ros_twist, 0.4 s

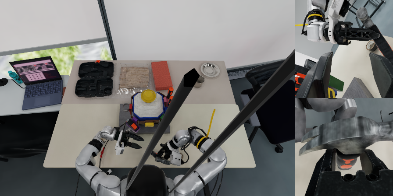R 148 -68 99, -42 53 -74, 16 84 51, 31. L 203 27 175, -30 -95 -11, -45 25 -86, 43. Camera -2 0 981, 49 -1 -87, -1 -100 0

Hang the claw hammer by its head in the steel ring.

right_twist: {linear: {x: -0.001, y: 0.001, z: 0.000}, angular: {x: -0.01, y: 0.01, z: 0.00}}
right_gripper: {position: 0.000}
left_twist: {linear: {x: -0.035, y: -0.038, z: 0.013}, angular: {x: 0.25, y: -0.46, z: -0.48}}
left_gripper: {position: 0.042}
